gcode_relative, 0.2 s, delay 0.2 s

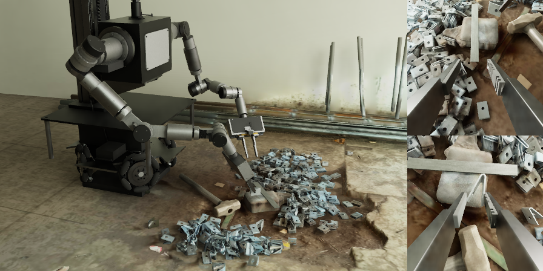R 517 -53 80, 37 31 -87, 64 -77 0, 24. L 462 155 136, 38 -52 -77, -81 -59 0, 37. Camera 906 -1674 910, -32 88 -34, 94 35 0

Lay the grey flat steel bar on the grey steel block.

T1 G91 G1 X-0.2 Y2.4 Z-10.1 A0.2 B-0.1 C0.1 S0.0
T2 G91 G1 X-0.2 Y0.4 Z-0.2 A0.0 B0.0 C0.0 S37.3
